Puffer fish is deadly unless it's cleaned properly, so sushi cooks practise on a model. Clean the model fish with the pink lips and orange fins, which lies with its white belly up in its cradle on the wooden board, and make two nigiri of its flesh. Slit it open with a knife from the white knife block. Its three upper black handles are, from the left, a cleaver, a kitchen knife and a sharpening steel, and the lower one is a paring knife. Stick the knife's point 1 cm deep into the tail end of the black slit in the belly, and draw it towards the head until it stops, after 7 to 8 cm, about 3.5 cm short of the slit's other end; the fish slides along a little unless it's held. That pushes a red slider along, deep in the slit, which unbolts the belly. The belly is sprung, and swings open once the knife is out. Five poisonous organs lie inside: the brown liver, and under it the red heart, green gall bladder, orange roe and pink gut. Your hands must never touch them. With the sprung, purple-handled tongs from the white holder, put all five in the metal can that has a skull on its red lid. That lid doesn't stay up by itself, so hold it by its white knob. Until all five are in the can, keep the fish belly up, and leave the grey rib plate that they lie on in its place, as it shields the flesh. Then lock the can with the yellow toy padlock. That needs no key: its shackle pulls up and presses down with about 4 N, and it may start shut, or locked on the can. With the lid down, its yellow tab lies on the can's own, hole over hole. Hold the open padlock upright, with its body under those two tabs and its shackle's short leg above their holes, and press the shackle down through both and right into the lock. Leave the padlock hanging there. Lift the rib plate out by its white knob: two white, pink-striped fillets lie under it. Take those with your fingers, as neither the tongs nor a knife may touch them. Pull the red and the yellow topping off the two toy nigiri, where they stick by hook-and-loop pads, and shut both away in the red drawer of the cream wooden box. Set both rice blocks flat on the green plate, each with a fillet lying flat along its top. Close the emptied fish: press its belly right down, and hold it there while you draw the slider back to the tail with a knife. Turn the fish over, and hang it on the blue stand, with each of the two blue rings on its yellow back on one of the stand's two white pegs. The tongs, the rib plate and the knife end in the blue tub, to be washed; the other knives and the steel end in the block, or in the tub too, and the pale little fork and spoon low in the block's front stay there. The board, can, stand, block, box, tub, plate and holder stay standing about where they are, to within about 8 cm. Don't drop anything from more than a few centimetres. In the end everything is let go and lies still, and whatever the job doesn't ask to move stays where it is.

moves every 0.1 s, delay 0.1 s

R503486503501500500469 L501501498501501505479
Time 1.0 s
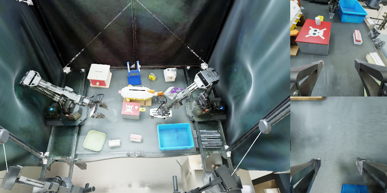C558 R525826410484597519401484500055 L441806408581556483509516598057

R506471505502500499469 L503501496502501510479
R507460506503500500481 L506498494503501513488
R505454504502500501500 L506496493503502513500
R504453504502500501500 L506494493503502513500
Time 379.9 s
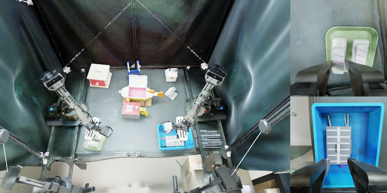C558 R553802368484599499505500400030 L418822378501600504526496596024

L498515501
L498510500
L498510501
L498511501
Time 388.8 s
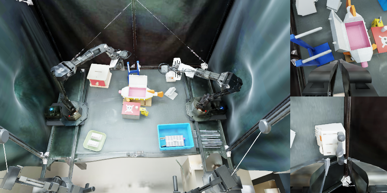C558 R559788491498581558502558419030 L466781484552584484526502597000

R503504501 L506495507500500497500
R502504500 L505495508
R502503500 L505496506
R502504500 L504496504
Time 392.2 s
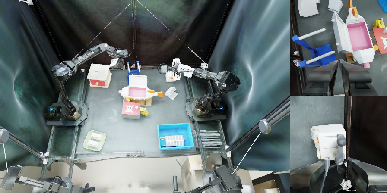C558 R559795496498581559502559419030 L467780486554583484525502597000

R503516508 L503497502
R502515506 L502498501
R503510504 L502497502
R503509504 L502497502
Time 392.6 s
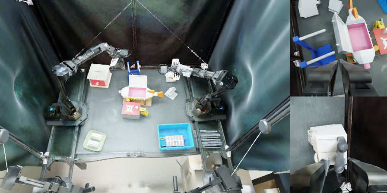C558 R559799498498581559503559419030 L467780486554583484526502597000

R503509504 L502498502
R503510503 L502498501
R503510503 L502499501
R503510503 L502498501
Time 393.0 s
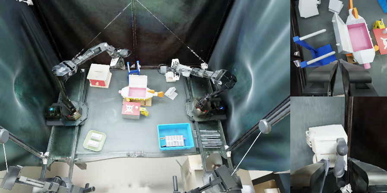C558 R558800499498581559503559419030 L467780486554583484525502597000

R503509503 L502498501
R504507502 L503497501
R503506500 L503498501
R504505500 L503498501
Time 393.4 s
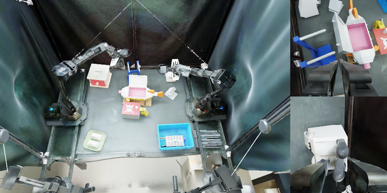C558 R559801500498581559503559419030 L467780486554583485525502597000

R503505500 L503497501
R503505500 L502498500
R503505499 L502498501
R503505499 L502498501
R504505500 L502497501
R504505500 L502498501
R504505500 L502498500
R503505499 L502498501
R503504500 L502497501
R503503499 L502498501
R502503499 L502498500
R502504499 L502498501
R502503499 L502497501
R502502500 L502498501
R502503500 L502498500
R502503499 L502498500
R502502500 L502498501
R502502500 L502498501
R501503499 L502498501
R502503499 L502499501
R502502499
R502502500 L501498501
R501502500500501500470 L513502501501500502500
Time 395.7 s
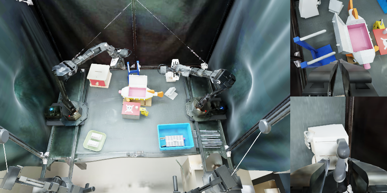C558 R559802500498581558503558419030 L468780486554583484525502597000

R502503499500501499470 L526506500501501505500
R504494492499501499484 L535509498501501507500
R506484485499501499488 L538508494502502508500
R506477480499500500488 L532511497502501506500
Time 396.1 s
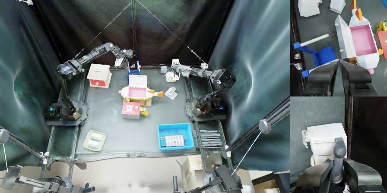C558 R561800499501581558501558419013 L477783487548587486525502597000

R503472479500499501488 L526515498502501505500
R502471479 L518518499
R501470480 L512521499
R501470480 L509522499
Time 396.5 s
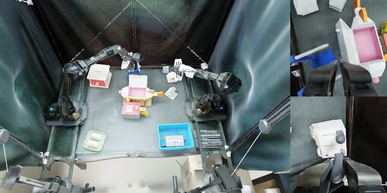C558 R563790490501582558501558418013 L484790487544589487525501597000

R502469480 L507526497
R499470479498502502490 L504519496
R497471478497505503490 L503509496
R491479481493511505490 L500504484498501496500
